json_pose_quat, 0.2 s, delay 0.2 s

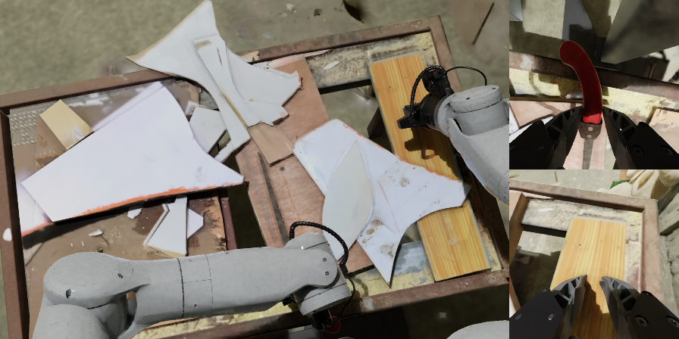R 471 -389 28, 46 7 -88, 16 -99 0, 25. L 174 -88 39, 0 1 -100, -18 98 1, 29. Camera 98 13 1205, 26 -5 -97, -19 -98 0
{"right": {"position": [0.471, -0.389, 0.028], "rotation": [0.019, -0.967, -0.079, -0.240], "gripper": 0.025}, "left": {"position": [0.174, -0.088, 0.039], "rotation": [0.001, 0.090, -0.996, -0.003], "gripper": 0.029}}

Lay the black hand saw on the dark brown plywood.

{"right": {"gripper": 0.026}, "left": {"position": [0.184, -0.037, 0.088], "rotation": [0.000, 0.220, -0.976, 0.001], "gripper": 0.012}}
